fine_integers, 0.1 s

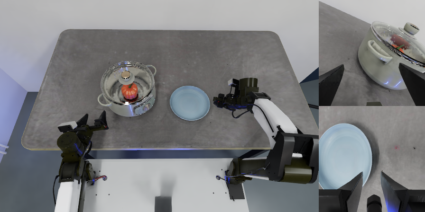R 309 -263 77, 41 36 -84, -2 -92 -40, 27. L 233 274 123, 96 -17 -24, -6 -90 43, 88. Camera -96 20 826, 47 -2 -88, -1 -100 1
30921,-26310,7750,-26796,1528,-5697,2707,23348,27411,12273,21845,3100,16410,8820

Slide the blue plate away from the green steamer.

32084,-26254,6429,-26652,1111,-4471,2614,23348,27411,12274,21845,3099,16410,8820
